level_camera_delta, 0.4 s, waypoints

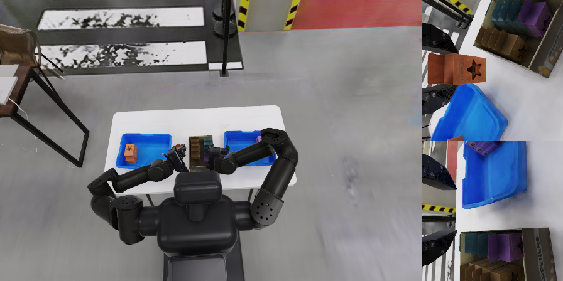R 62 1222 602, 16 73 67, -99 11 12, 69. L -179 1198 575, -9 77 63, -89 23 -41, 50. Camera 1397, 1 89 47, 100 -1 0

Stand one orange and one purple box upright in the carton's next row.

R593495525524518530501 L594510472476530526495
